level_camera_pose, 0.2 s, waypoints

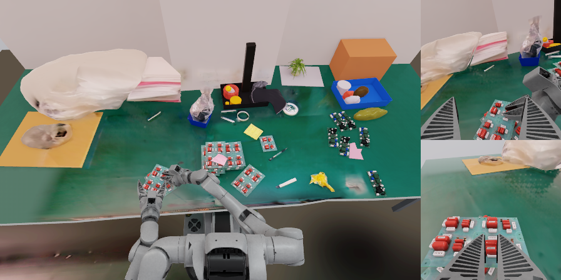R -324 1327 655, -78 55 31, 38 1 92, 21. L -331 1137 523, -17 36 92, 96 26 7, 119. Camera 1384, -2 82 57, 100 3 0
R419832414422555531538501592021 L417784381483536592596526507119

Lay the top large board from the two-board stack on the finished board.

R419833414423555532538500592014
